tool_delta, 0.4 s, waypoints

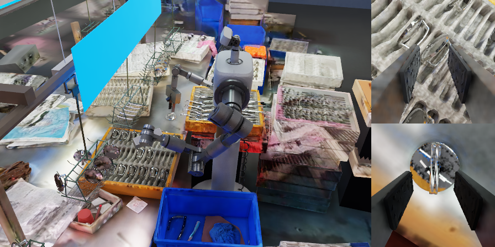R -110 1354 2179, -12 99 -7, -48 1 88, 43. L -235 1227 1561, -14 81 58, 89 -15 43, 28. Camera 1520, 0 56 83, 100 0 0

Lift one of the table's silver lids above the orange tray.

R500500500500500500499 L504595495460524486504
